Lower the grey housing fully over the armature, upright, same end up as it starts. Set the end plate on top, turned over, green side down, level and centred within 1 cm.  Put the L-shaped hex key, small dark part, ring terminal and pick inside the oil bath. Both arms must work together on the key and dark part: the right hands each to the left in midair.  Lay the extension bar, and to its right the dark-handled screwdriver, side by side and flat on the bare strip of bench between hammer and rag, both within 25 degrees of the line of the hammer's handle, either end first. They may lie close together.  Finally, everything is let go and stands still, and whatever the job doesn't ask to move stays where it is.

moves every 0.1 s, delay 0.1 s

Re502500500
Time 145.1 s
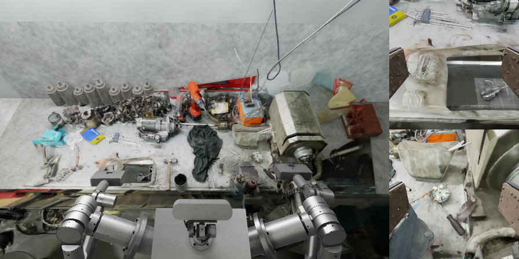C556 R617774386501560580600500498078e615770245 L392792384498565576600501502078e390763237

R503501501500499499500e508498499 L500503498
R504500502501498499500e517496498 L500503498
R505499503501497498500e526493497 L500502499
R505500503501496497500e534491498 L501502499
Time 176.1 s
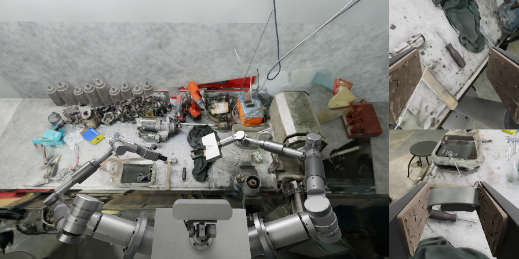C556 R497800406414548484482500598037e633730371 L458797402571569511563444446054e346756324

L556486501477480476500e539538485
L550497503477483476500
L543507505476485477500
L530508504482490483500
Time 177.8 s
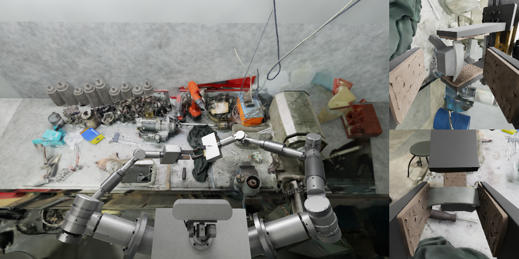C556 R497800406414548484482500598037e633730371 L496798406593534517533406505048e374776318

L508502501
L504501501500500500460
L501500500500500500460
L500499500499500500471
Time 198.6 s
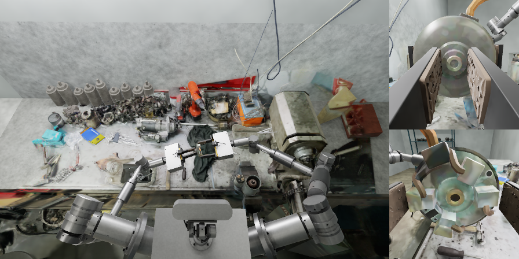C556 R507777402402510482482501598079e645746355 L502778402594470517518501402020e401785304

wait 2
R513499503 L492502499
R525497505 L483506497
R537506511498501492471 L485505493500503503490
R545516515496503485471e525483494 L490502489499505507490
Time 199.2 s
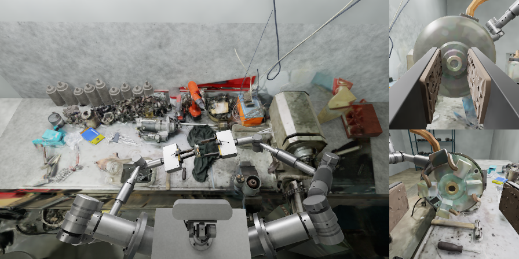C556 R514776404402512482482502598070e649743355 L498779401594471516517501401020e399785304

R543528521495506477490e523474500 L510493485499509513490
R539540523494508471500 L528487482499512518490
R538541524494510470500 L533484482500513520490
R537539524495511469500 L534485482500513520490
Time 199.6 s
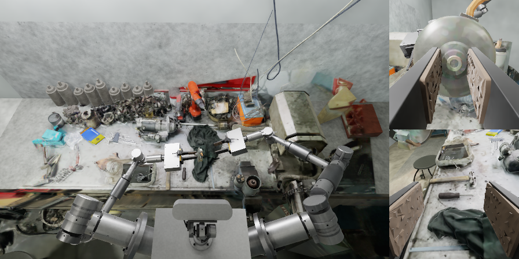C556 R532790412411545489496516599052e657729357 L504775394600492502502499400020e391783311

R537539523496512470500 L532484483500513519490
R537538525497513470500 L533483482499513519490
R538538525498514471500 L533482483500513520490
R537537525499515471500 L533482483501513520490e522471560
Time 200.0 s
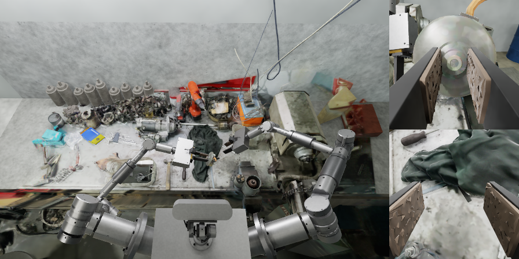C556 R551810424444583501529519594051e652709367 L520768384595525479481492402020e389772336

R533535523500515473500e463471524 L534482484501512519490e532467557
R531532521502513475500 L534482483500511519490
R521522515502509483500 L534483482501510520490
R511513509501505490500 L534484483503508519490
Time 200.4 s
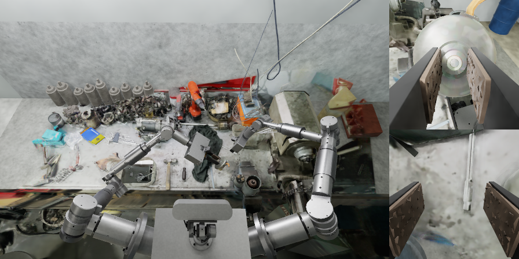C556 R563823432475596509551505586051e640700375 L532763378580549466470484406020e400759357

R503505505501502496500 L534488483504504519490
L534491482505501519490
L533494481507499519490
L533496482508496519490
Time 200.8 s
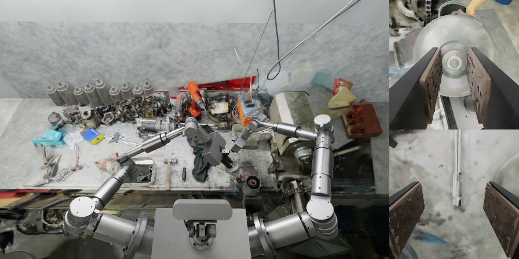C556 R566826433482598510554501584051e636700377 L546759370561572466472479406020e421740370

L533497482510494518490
L533499481511493517490e558461493
L533500481511493517490e561460485
L533499480511493517490
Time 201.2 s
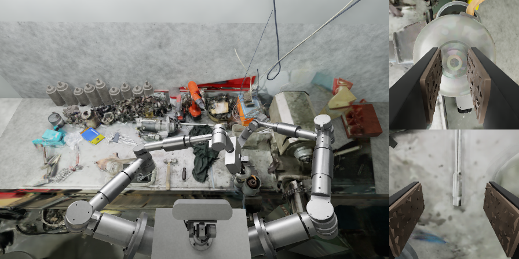C556 R566826433482598510554501584051e636700377 L560759363541589482487487402020e444722370

L530500482511493515490
L527502484510494513490
L516508490506497508490
L507512495503500503490
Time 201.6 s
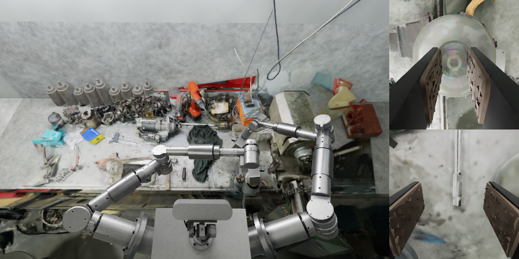C556 R566826433482598510554501584051e636700377 L572760356522597498499499400020e465707359

L502511498e500494500
L500507500e497492504
L499502502
L500500501
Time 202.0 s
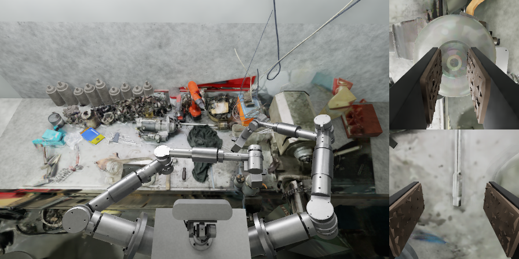C556 R566826433482598510554501584051e636700377 L572765355520598500499500400020e468705358

hold
hold
R501507500500501500479 L502502501
R502514500500501500479 L504504502
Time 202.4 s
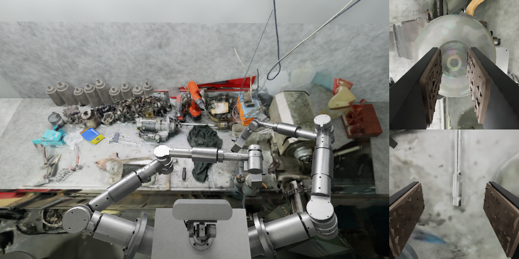C556 R566826434482598511554501584044e636701377 L572765355520598500499500400020e468705358

R502524500499500500494 L503505501
R503532500499501500500 L501506500
R502528499 L500505500e498493503
R500521499 L500503501e498491503
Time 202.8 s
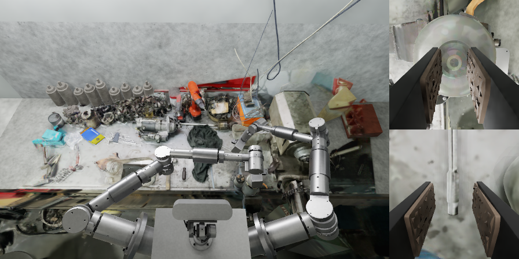C556 R567836434482598510555501583032e634707377 L573767355520598500499500400020e468705357

R500514499
R499509499
R500504500500500500469
R500501500500500500469
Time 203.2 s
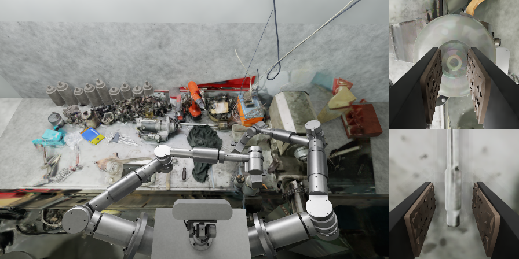C556 R567841434482598510555501583023e632711377 L573767355520598500499500400020e468703357

R500500500500500500487
R500500500500500500487
R500500500500500500487
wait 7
L500501500
L500503500
L500504500
L500504499
L500504500e498494502
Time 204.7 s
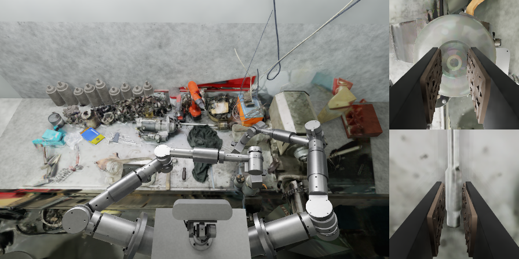C556 R567842434482598510555501583014e632711377 L573768356520598500499500400020e468703357

L500504500e498492502
L500503501
L500504501
L500504500
